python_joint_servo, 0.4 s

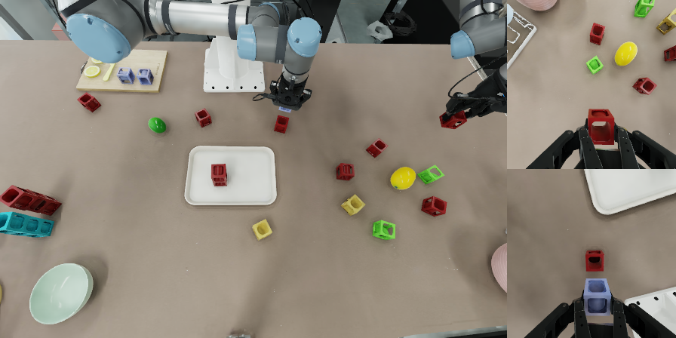R joints 17 -22 69 -91 116 98, 266 193 96, -25 8 -97, -33 -95 1, 45. L joints -72 -74 -104 -111 -133 -13, 396 729 157, 0 1 -100, -23 -97 -1, 45. Camera 804 10 700, -41 7 -91, 5 100 5
right.servo_j([0.295, -0.388, 1.197, -1.584, 2.027, 1.704])
right.gripper.move(0.045)
left.servo_j([-1.259, -1.299, -1.814, -1.942, -2.316, -0.230])
left.gripper.move(0.045)

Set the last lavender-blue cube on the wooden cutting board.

right.servo_j([0.296, -0.385, 1.204, -1.591, 2.027, 1.703])
right.gripper.move(0.005)
left.gripper.move(0.005)
